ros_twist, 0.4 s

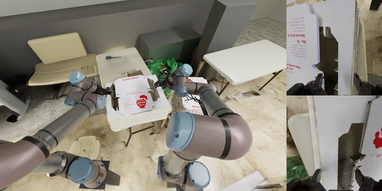R 588 -134 221, 30 43 -85, -23 90 37, 76. L 484 266 218, 26 -32 -91, -23 90 -38, 70. Camera -74 -39 958, 62 4 -79, 3 -100 -2

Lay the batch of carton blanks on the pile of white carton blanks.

right_twist: {linear: {x: 0.006, y: 0.056, z: 0.008}, angular: {x: 0.16, y: 0.11, z: 0.04}}
right_gripper: {position: 0.076}
left_twist: {linear: {x: 0.038, y: -0.042, z: 0.011}, angular: {x: -0.20, y: -0.02, z: -0.03}}
left_gripper: {position: 0.069}
